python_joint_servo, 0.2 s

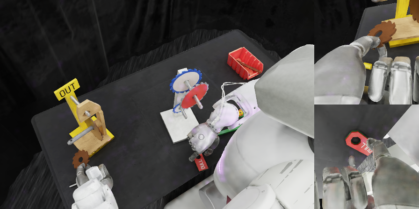R joints 63 -30 -11 105 -138 17 9, 264 42 36, 0 -1 -100, -32 -95 1, 45, tips -49 -69 200, -47 -123 201, -24 -78 98, -3 -82 92, 18 -87 80. L joints 23 -85 39 96 88 -26 -6, 466 430 111, 99 -9 -13, -16 -52 -84, 2, tips -39 87 190, -40 95 189, -25 75 101, -5 78 96, 15 81 86. Camera 65 416 960, 44 -35 -83, -61 -80 1
right.servo_j([1.099, -0.529, -0.186, 1.827, -2.412, 0.290, 0.155])
right.gripper.move(0.045)
right.move_thumb(-0.049, -0.069, 0.200)
right.move_index(-0.047, -0.123, 0.201)
right.move_middle(-0.024, -0.078, 0.098)
right.move_ring(-0.003, -0.082, 0.092)
right.move_little(0.018, -0.087, 0.080)
left.servo_j([0.394, -1.481, 0.672, 1.676, 1.528, -0.461, -0.100])
left.gripper.move(0.002)
left.move_thumb(-0.039, 0.087, 0.190)
left.move_index(-0.040, 0.095, 0.189)
left.move_middle(-0.025, 0.075, 0.101)
left.move_ring(-0.005, 0.078, 0.096)
left.move_little(0.015, 0.081, 0.086)

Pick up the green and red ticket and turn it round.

right.servo_j([1.110, -0.529, -0.198, 1.826, -2.401, 0.287, 0.148])
right.gripper.move(0.047)
left.servo_j([0.429, -1.455, 0.709, 1.534, 1.752, -0.553, -0.258])
left.gripper.move(0.000)
